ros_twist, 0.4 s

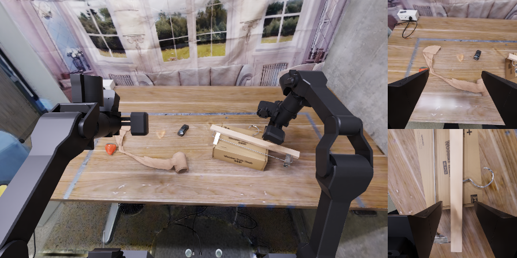R 426 -229 137, 10 22 -97, 91 -42 0, 51. L 348 255 265, 75 1 -67, 0 -100 0, 86. Camera -47 26 653, 69 3 -72, 2 -100 -2

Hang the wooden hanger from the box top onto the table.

right_twist: {linear: {x: 0.004, y: 0.012, z: -0.067}, angular: {x: 0.00, y: 0.00, z: 0.00}}
right_gripper: {position: 0.052}
left_twist: {linear: {x: 0.000, y: 0.000, z: 0.000}, angular: {x: 0.00, y: 0.00, z: 0.00}}
left_gripper: {position: 0.086}
